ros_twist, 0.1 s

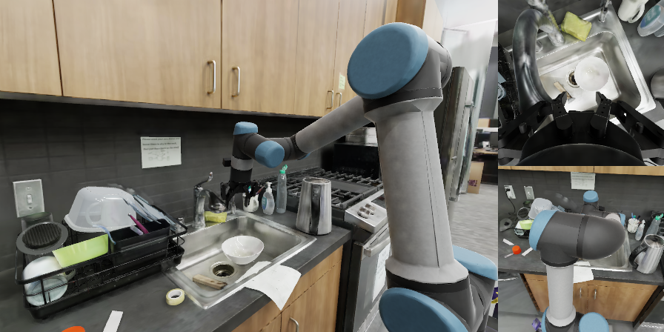R 605 121 288, 25 -7 -97, -25 -97 1, 61. Camera -104 608 579, 79 -60 -17, -60 -80 2

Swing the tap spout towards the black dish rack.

twist: {linear: {x: -0.005, y: 0.056, z: -0.001}, angular: {x: 0.00, y: -0.03, z: -0.09}}
gripper: {position: 0.060}
